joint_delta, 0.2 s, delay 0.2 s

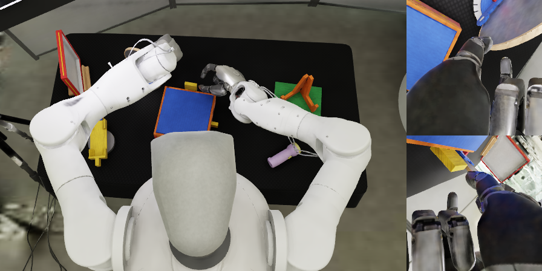R joints 84 -35 -20 86 -54 -25 -12, 539 9 137, 11 74 -67, -99 17 2, 28, tips -43 -77 199, -40 -113 198, -22 -79 98, -2 -81 91, 17 -86 81. L joints 87 -33 -2 79 -128 41 -4, 590 150 170, 19 45 -87, 92 -40 0, 29, tips -43 78 195, -42 114 195, -24 80 97, -4 80 92, 15 86 82. Camera -12 -11 1218, 31 1 -95, 3 -100 0

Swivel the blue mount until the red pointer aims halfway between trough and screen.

R500500500500500500500503t500500500i500500500r500500500 L490484486481483453517500t500500500i500500500
